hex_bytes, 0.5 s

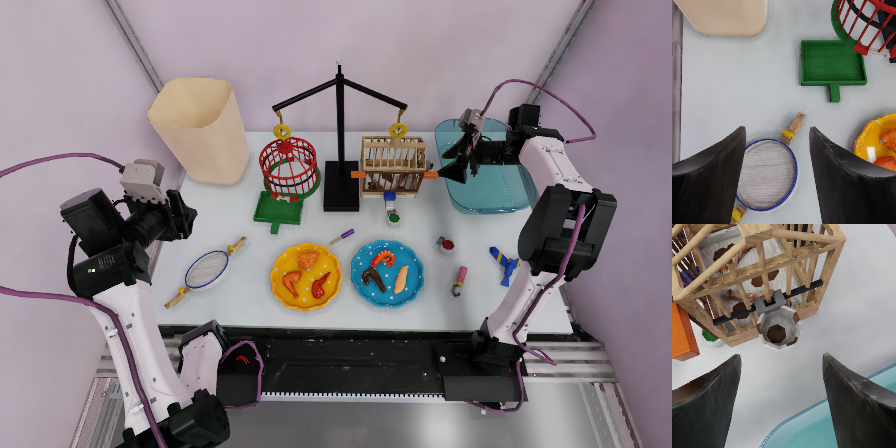R 262 660 574, -85 38 37, 40 -1 92, 58. L -341 564 375, 12 42 90, 99 0 -13, 45. Camera 849, -2 86 51, 100 3 0

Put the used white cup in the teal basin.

79B8009147D887C82652B7FA7FC8087FD7F87FB76B
